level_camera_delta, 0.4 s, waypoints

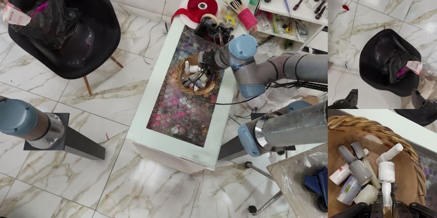R 192 839 477, -18 94 28, 5 -28 96, 14. L -551 470 576, -2 87 49, -100 -2 0, 88. Camera 897, 1 95 33, 100 -1 0

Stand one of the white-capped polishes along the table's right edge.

R508361477505496496486
